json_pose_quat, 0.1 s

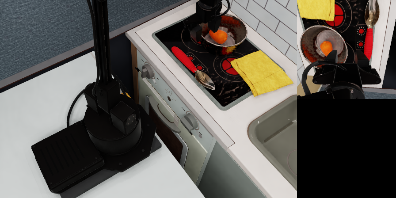R 287 90 74, 14 0 -99, -99 3 -14, 35. Camera -103 -287 570, 30 48 -83, 84 -54 0
{"arm": {"position": [0.287, 0.090, 0.074], "rotation": [0.051, -0.696, 0.715, -0.050], "gripper": 0.035}}

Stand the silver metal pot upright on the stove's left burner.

{"arm": {"position": [0.286, 0.090, 0.071], "rotation": [0.049, -0.695, 0.716, -0.047], "gripper": 0.036}}
